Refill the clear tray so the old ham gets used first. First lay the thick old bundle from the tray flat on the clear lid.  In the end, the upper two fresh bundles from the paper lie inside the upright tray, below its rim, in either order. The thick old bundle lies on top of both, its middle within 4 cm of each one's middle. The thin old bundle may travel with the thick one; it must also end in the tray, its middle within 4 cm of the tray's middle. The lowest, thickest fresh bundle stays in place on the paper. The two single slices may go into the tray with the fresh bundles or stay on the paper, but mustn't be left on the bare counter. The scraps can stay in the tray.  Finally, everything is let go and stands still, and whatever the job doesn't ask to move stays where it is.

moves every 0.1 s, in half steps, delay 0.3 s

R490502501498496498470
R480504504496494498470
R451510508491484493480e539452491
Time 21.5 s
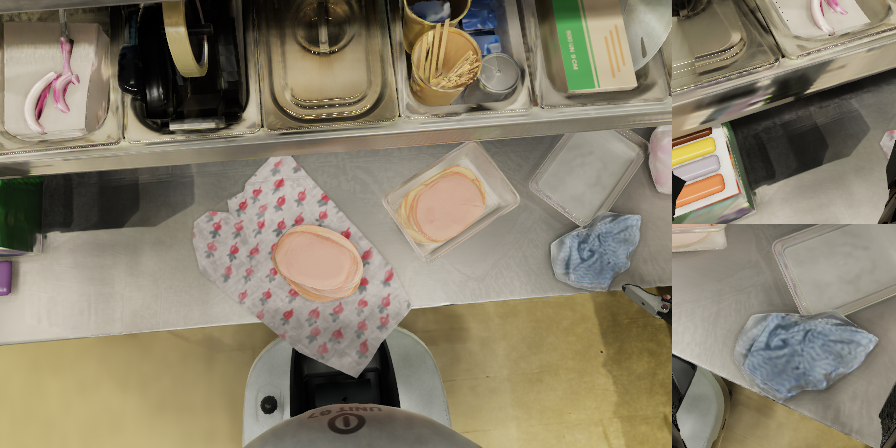C580 R611653265463560571588498548121e608653158 L387615273528529592596498472120e399657175

R431516510485476491500e556434497
R401528514477466484500
R382530518475460482500
R366530521476454478500
R362532521476452474500e599396637
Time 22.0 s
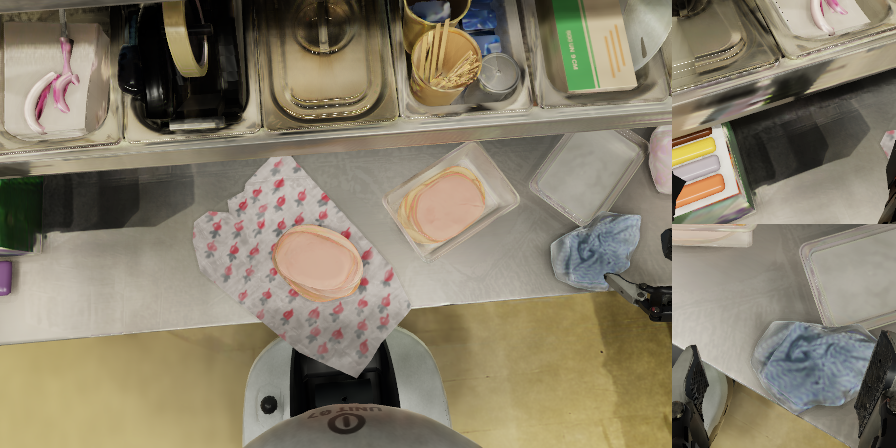C580 R600655268458567562581498558092e616644160 L387615273528529592596498472120e399657175

R356530520478448470500e586370676
R358534518477444466500
R374532520479440460500
R388528521482436456500
R410520521488436455500
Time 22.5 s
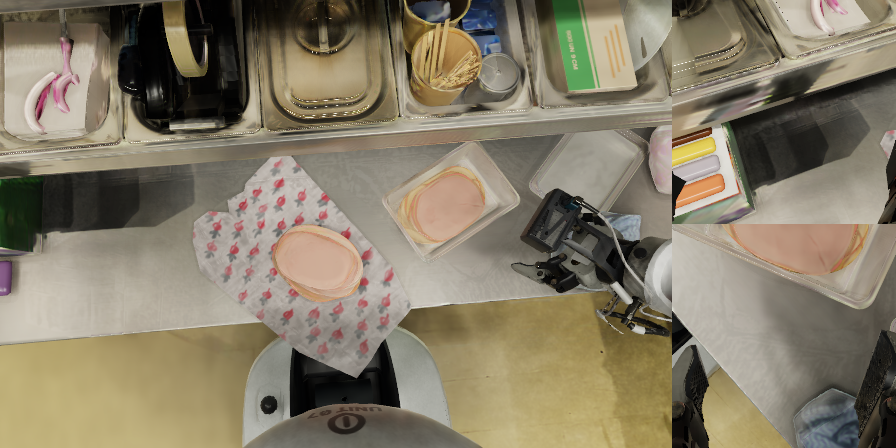C580 R568661274457585529553498585092e635622190 L387615273528529592596498472120e399657175

R426516520492434455500
R444510519497436458500
R454508520501438458500
R464504517507444462500e392440565
R467504515509450467500e402444544
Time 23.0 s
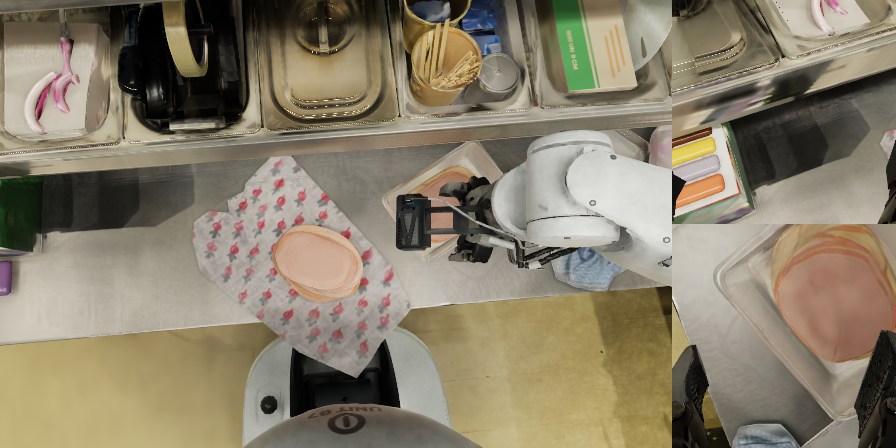C580 R545666279485599500498499600092e621589238 L387615273528529592596498472120e399657175

R479502514508460473500
R483500513508468479500
R489500507507480489500
R490502503505486492500e468470499
R496502500502494496500e476474496
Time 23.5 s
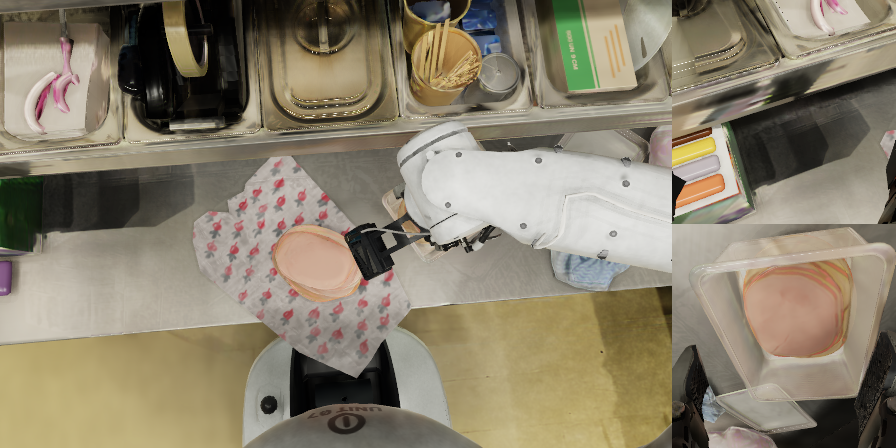C580 R537666283513599505456501590092e599578253 L387615273528529592596498472120e399657175

hold
hold
hold
hold
R504510500
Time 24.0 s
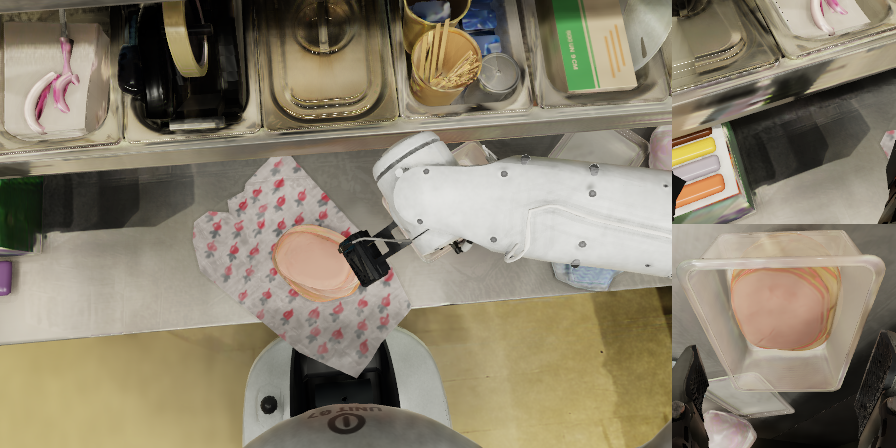C580 R536666284517598509449501586092e593574254 L387615273528529592596498472120e399657175

R510520503
R522548504
R528572504
R522584498
R511584493
R503570492
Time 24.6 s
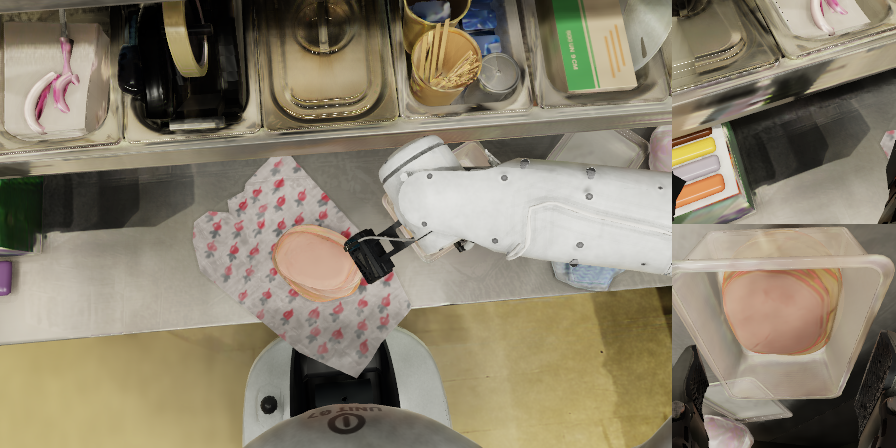C580 R538672286517598511448499586092e594577255 L387615273528529592596498472120e399657175

R502556494
R500536496
R500526496
R498514498498500500469
R500508498498500500469
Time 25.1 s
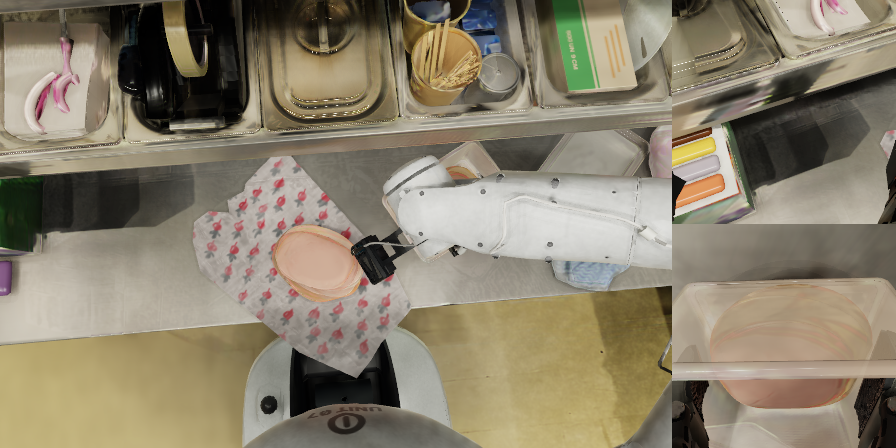C580 R541688286517598510449500586092e595587259 L387615273528529592596498472120e399657175

R500504498500500500479
R500502498500500500485
R500502498498500500485
R500502498498500500485
hold
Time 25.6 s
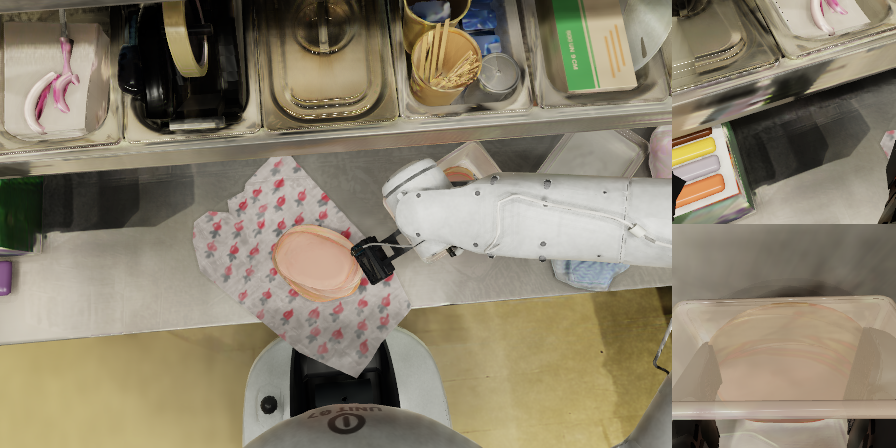C580 R540691286517598510449500586076e594588260 L387615273528529592596498472120e399657175

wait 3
R500488498
R500476498
R500442502
R497414508
R499412512
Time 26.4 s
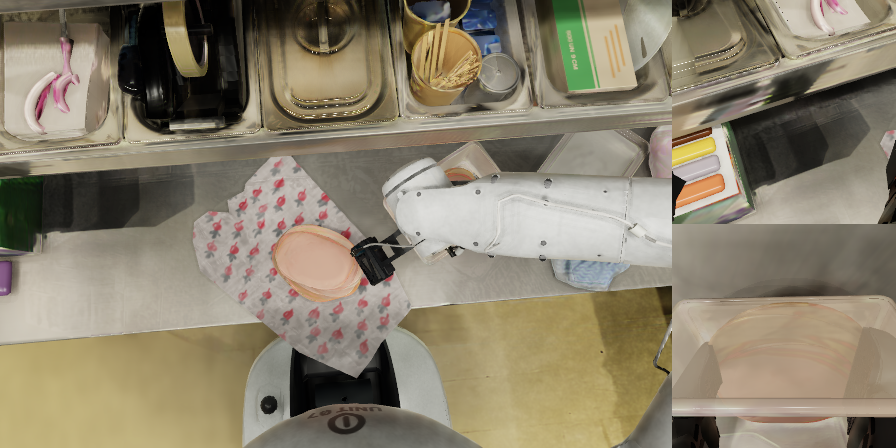C580 R541690285517598508449502586076e595587259 L387615273528529592596498472120e399657175

R505422510
R527446512504498500490
R545464516504496500490
R581484517502492500490
R605492519502490500490
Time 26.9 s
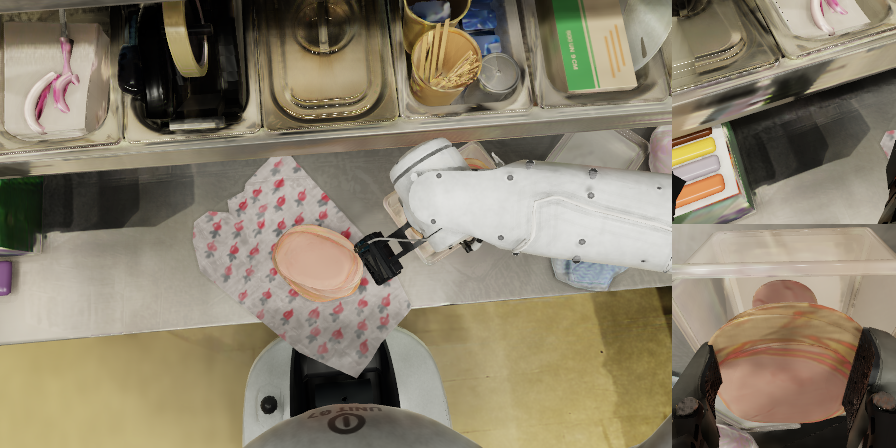C580 R542674285517598508448502586076e598579254 L387615273528529592596498472120e399657175

R621498520500490502490e578496428
R627496521500490502490e527418416
R641490524502492498490
R652486527504488496490e499416420
R660488525502488496490e518456425
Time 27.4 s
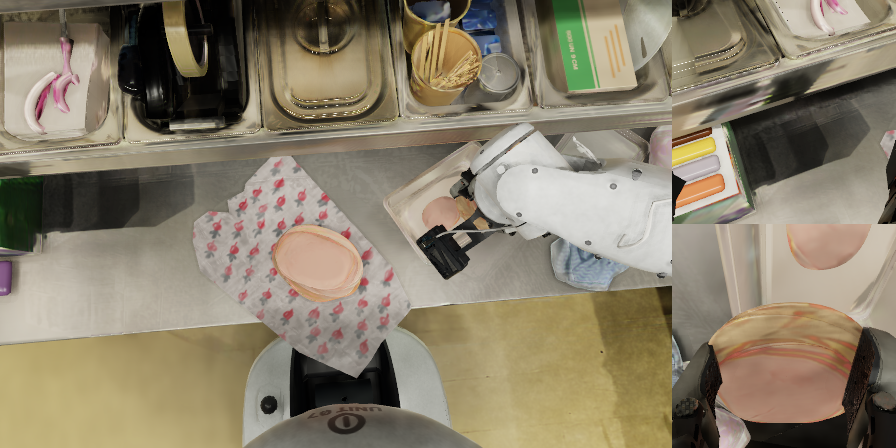C580 R563672289515598510440501580076e613578242 L387615273528529592596498472120e399657175

R657490521500490496490e538492435
R627496519502494498490
R593504518502496500490
R555520519e488490505
R539534519502500500490e474486526
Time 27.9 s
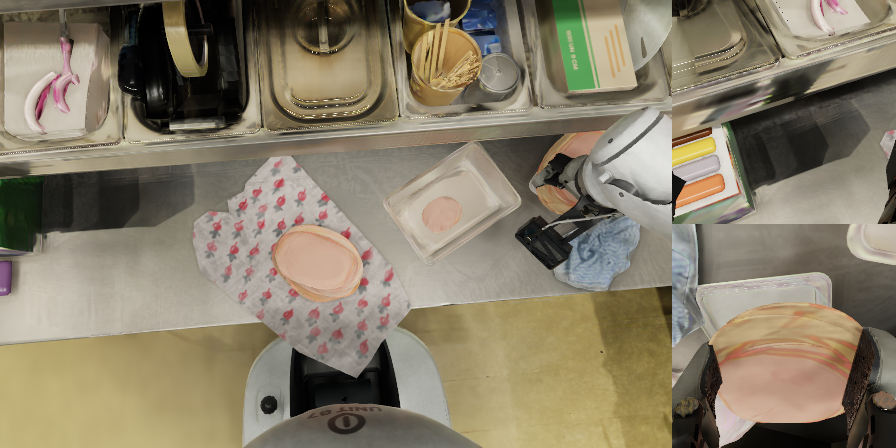C580 R596671294515598512431502573076e616566227 L387615273528529592596498472120e399657175

R521534510
R512526505
R503512506e481492516
R500500506e481488510
R506496502
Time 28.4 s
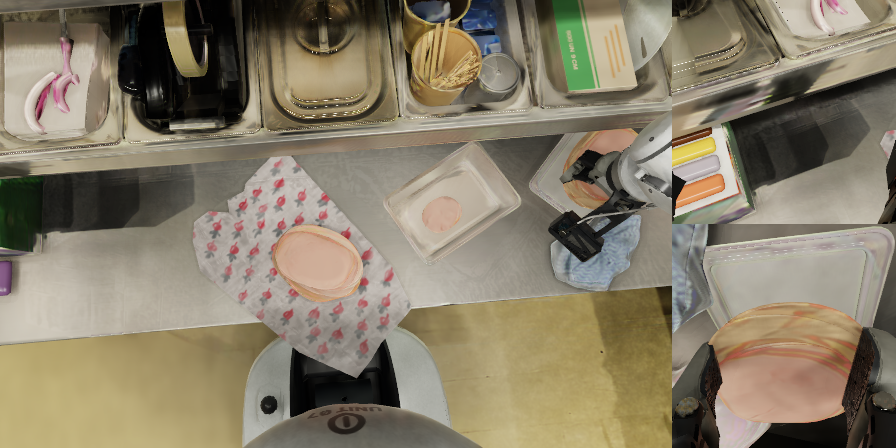C580 R607678298514598513430501571076e616567228 L387615273528529592596498472120e399657175

R502496502
R502496504
R502496504
R500498504
R500498502
hold
R504512504
R507526509
R509550509e487516535
R509564509e486524543
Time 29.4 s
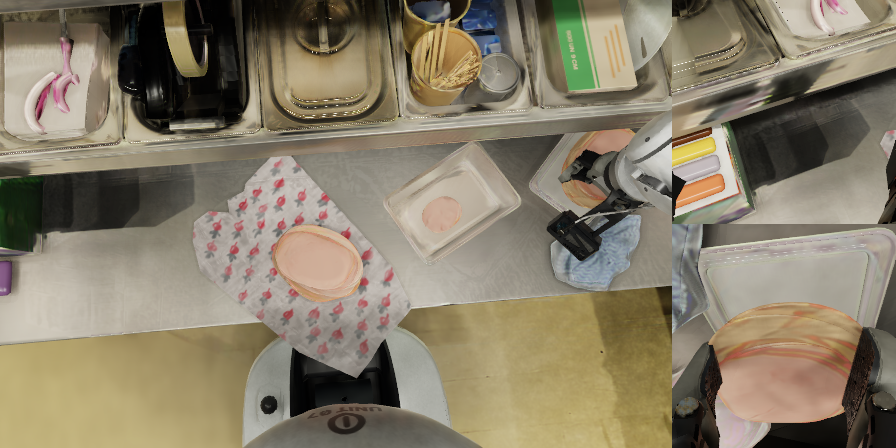C580 R607679298515598513430501572076e614566230 L387615273528529592596498472120e399657175

R510554499
R504538496
R498518500498500500516
R498508498498500502516
R498502498500500502513
